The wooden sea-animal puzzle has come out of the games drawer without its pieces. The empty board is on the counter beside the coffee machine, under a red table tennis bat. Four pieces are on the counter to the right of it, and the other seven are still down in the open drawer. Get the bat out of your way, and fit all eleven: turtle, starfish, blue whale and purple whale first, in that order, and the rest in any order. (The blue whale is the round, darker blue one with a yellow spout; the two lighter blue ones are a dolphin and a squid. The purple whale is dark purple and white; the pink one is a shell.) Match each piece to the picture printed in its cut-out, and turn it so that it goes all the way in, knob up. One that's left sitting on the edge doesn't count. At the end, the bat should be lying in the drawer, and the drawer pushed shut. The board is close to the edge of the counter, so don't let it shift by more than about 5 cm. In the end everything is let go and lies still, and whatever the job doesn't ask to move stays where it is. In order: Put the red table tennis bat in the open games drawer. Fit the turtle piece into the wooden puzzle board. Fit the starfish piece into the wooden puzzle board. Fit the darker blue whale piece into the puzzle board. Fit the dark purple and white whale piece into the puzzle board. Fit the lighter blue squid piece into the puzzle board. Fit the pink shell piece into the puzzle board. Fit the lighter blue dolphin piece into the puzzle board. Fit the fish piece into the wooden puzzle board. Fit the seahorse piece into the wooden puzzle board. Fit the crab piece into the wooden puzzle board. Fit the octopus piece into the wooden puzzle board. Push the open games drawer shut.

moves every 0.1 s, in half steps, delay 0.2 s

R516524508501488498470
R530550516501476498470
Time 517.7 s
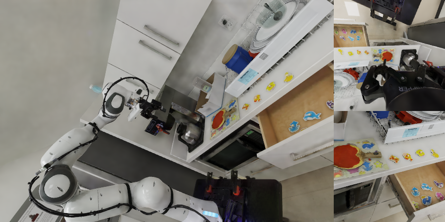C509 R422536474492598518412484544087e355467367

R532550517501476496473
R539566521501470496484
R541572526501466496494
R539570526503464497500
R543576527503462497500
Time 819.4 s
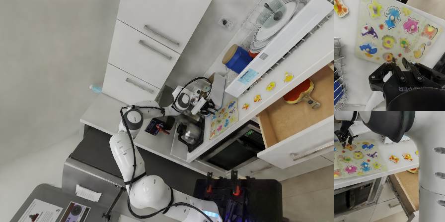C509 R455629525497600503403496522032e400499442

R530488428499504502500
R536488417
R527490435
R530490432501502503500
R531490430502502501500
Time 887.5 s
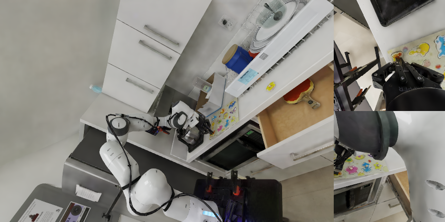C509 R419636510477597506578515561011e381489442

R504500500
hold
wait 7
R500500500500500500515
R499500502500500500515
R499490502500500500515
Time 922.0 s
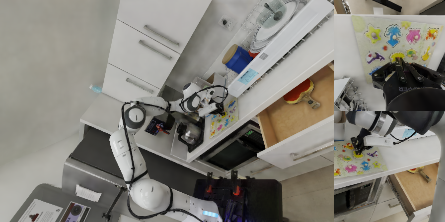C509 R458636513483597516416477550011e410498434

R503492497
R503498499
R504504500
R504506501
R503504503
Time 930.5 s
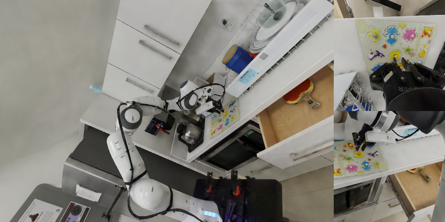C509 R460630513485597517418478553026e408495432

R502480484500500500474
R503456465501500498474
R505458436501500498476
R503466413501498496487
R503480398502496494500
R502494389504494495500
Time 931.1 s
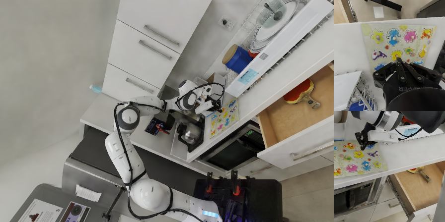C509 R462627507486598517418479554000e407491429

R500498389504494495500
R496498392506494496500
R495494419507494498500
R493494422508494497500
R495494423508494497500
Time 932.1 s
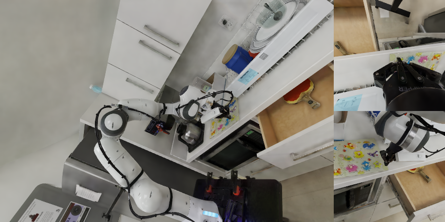C509 R465629473493598517416485552000e405481415

R499494431508496497500
R499492429508496497500
R500494427508496495500
R502496417508494495500
R500494432508494495500
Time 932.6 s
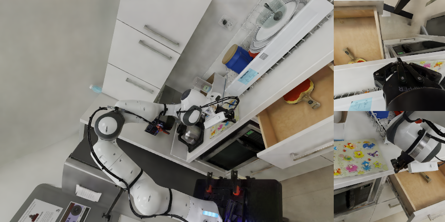C509 R466630458496598518415487551000e405479410

R501494430507494494500
R503494426507496494500
R504496418507496494500
R502494432507496494500
R503494430507496494500
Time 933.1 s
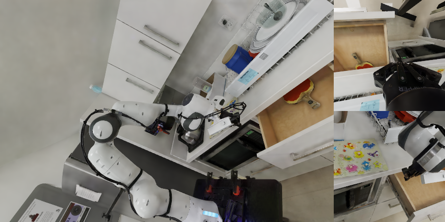C509 R467631443499598520414489550000e404477404

R504494427507494492500
R505496419507494492500
R506496434507496494500
R507496430507496494500
R508496428507496492500
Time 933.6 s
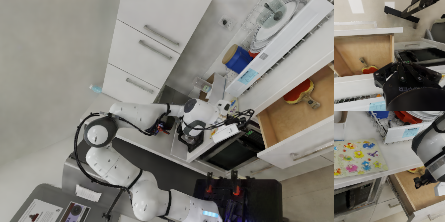C509 R468632427501598521414491550000e405476398

R509496420507494492500
R508496435507494492500
R509496433507494492500
R509496431507496492500
R509496420506496490500
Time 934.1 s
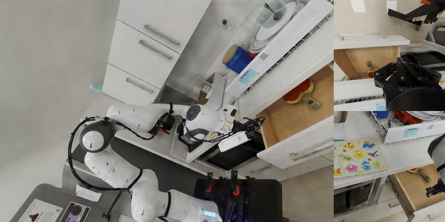C509 R469633412504597522413492549000e406475392

R509496437505496491500
R510500433505496491500
R511504431505494491500
R512508423507494492500
R511510438507496494500
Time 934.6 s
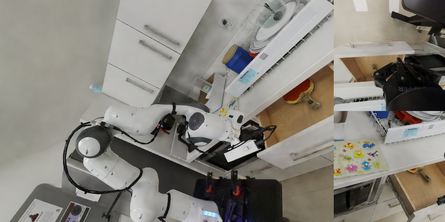C509 R470634398507597523412495548000e406476387

R511524438508496495500
R513538439509496493500
R517550434509494493500
R524544449509496493500
R528562459509496493500
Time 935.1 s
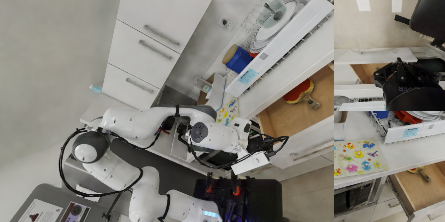C509 R469636383510597523412498547000e409477381

R530576471509496493500
R532592474509496493500
R531580480507498494500
R530590488505498493500
R530596499505498493500
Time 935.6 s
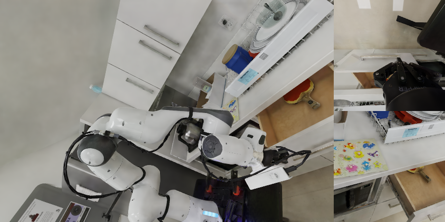C509 R469647375511596526411498546000e417484375

R530606505505498493500
R529590507504500495500
R531594508504500495500e555598429
R532598510505500493500e550608420
R532588512505500493500
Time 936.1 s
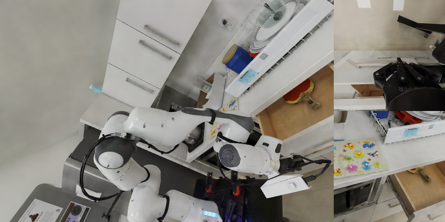C509 R469661374511596525411498545000e427496367

R539582528507502494500
R546572541507502494500e533598442
R551552552505502493500e524580454
R550534553504502495500
R544522542504502495500
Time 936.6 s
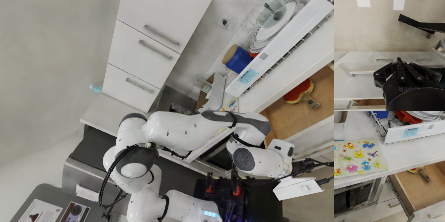C509 R472673378511596526410499544000e433508360

R539514532504502495500e505536470
R534508528504502495500e501532468
R532508527503504497500
R527508525505504498500
R527508523505504498500e502522479
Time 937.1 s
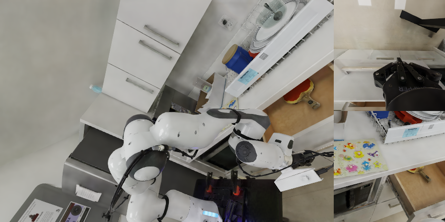C509 R476675384512596526410500543000e435514359

R529506526505504498500e504522484
R526506532505504498500
R521506534507504498500
R524504539508504497500
R530502550510502495500
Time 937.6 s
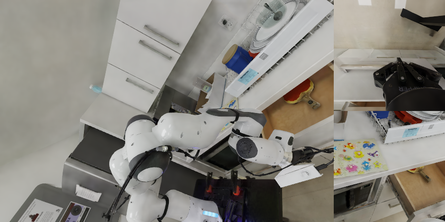C509 R478675386513596525410500544000e435515358

R537502561513502494500
R544502575518502492500
R550502581520502493500
R556502590521502491500
R561502594521502489500e507554471
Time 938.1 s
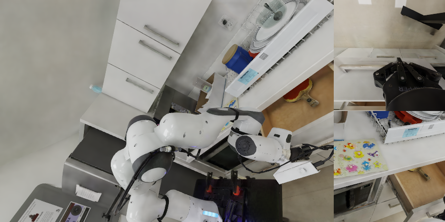C509 R480675391514595527410500544000e436517358

R563502599523502490500
R564502602523502490500
R566502602523502490500e507564471
R566500602524502488500e507568471
R566500602524504488500
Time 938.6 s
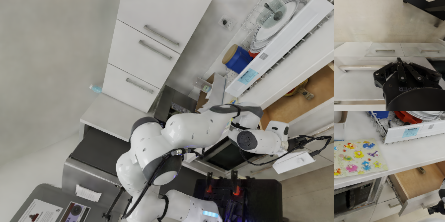C509 R486676404517592534410500544000e437523356

R567498600525506490500
R568498597525506490500
R571496595523504490500
R570496597523504490500
R572496598521504489500
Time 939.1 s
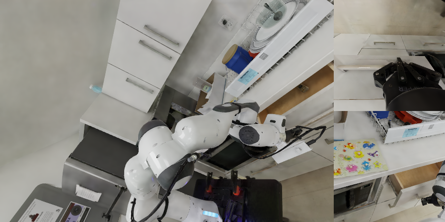C509 R493676419521588543410500543000e439531355

R572496598519504490500
R572496598515504493500
R571496595511504494500
R568496592508504495500e523526564
R558494573508504497500
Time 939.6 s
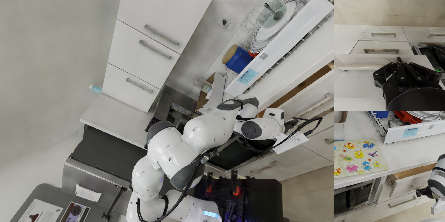C509 R500676432523584549410500543000e441538358

R553494563508506497500
R548494555507506498500
R544494547509506499500
R544494542509506499500
R543494540509504499500
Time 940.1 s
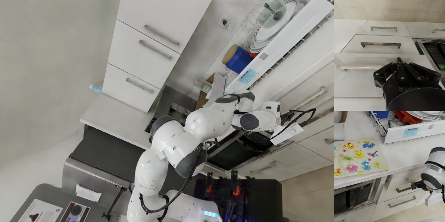C509 R504676441525584548410501543000e444540367

R541494539509504499500
R538494534509504499500
R537492533509506499500
R536490535509506499500
R537490533509506499500
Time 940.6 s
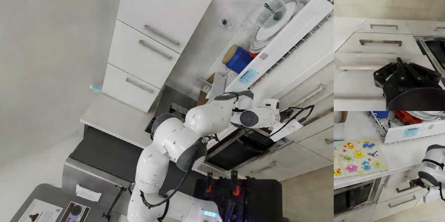C509 R507677445525584548410502543000e445540371

R534490530509506499500
R532490527509504499500
R530490522509504499500
R529490520510504502500
R527490519510506502500
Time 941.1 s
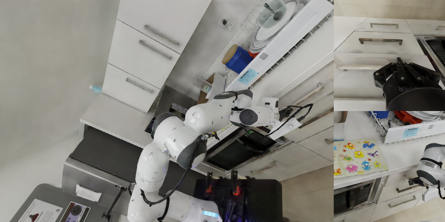C509 R508677447525584548410502543000e445540373

R528488517508506501500e502502507
R524486516507504498500
R521488512
R515490510
R514490509
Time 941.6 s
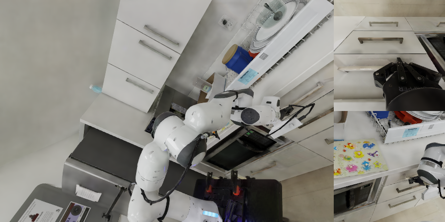C509 R509677448525583550411500545000e445540374

R514490509
R514490509
R514490509
R514490509
R514490509
R514490509
R514490509
R514490509
R497480486503500497540
R482468463503500497540
R470462450503500497540
